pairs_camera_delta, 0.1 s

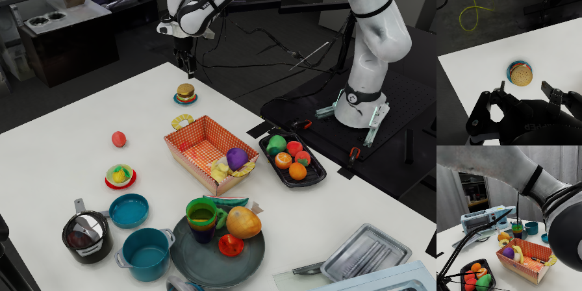R -127 -284 1431, 0 72 70, 50 60 -62, 85. Camera 878, 1 -74 -67

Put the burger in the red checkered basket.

position x=-2 y=+21 z=+11 rotation rx=-1.5 ry=+0.2 rz=+1.1
